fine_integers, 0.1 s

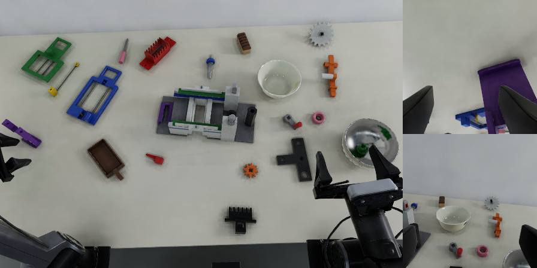R 186 -286 229, 99 7 -11, 8 -99 8, 100. L 278 501 55, 35 -37 -86, 80 59 8, 64. Camera -17 -1 830, 40 1 -92, -2 -100 -2
18623,-28601,22854,23282,1693,20961,9960,27822,50144,5531,12112,23331,-2296,6379

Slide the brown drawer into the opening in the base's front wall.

18624,-28605,22859,23279,1690,20961,9960,25090,47713,6397,17455,21012,-2526,5936
